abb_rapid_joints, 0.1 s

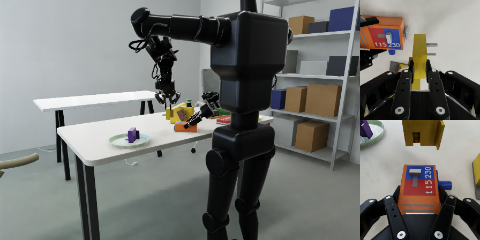R joints 33 1 4 79 -128 8 -30, 303 97 31, 53 62 -58, 76 -65 0, 69. L joints -86 41 23 -106 -117 22 -22, 360 170 127, 32 -25 -92, 62 79 1, 22. Camera -728 878 369, 79 -57 -23, -59 -81 0
T_ROB_R: MoveAbsJ [32.6,0.9,3.7,79.0,-127.9,8.3,-30.0], vmax, fine, tool0;
T_ROB_R: g_MoveTo 68.9;
T_ROB_L: MoveAbsJ [-86.5,41.2,23.4,-105.8,-117.3,21.8,-22.5], vmax, fine, tool0;
T_ROB_L: g_MoveTo 21.6;

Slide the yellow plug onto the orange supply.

T_ROB_R: g_MoveTo 28.5;
T_ROB_L: MoveAbsJ [-84.8,38.0,23.5,-106.1,-115.9,19.5,-23.4], vmax, fine, tool0;
T_ROB_L: g_MoveTo 0.0;
